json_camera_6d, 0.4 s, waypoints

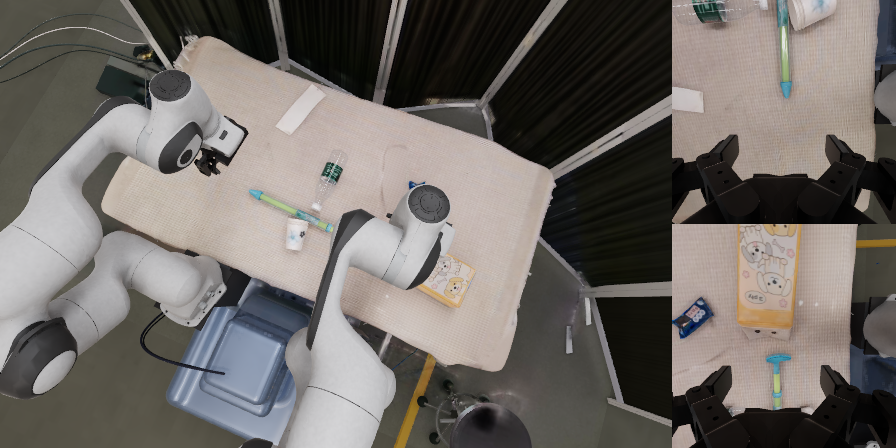R 153 43 917, 1 23 97, -45 87 -20, 85. L -286 -175 960, 0 20 98, -48 86 -17, 85. Camera 1204, 0 -21 -98
{"right": {"position": [0.153, 0.043, 0.917], "rotation": [0.894, 0.435, -0.110, -0.449, 0.870, -0.203], "gripper": 0.085}, "left": {"position": [-0.286, -0.175, 0.960], "rotation": [0.880, 0.466, -0.093, -0.475, 0.863, -0.173], "gripper": 0.085}}

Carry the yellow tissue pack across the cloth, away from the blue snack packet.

{"right": {"position": [0.181, 0.058, 0.926], "rotation": [0.889, 0.450, -0.086, -0.457, 0.860, -0.226], "gripper": 0.060}, "left": {"position": [-0.249, -0.158, 0.966], "rotation": [0.879, 0.463, -0.110, -0.476, 0.858, -0.192], "gripper": 0.060}}
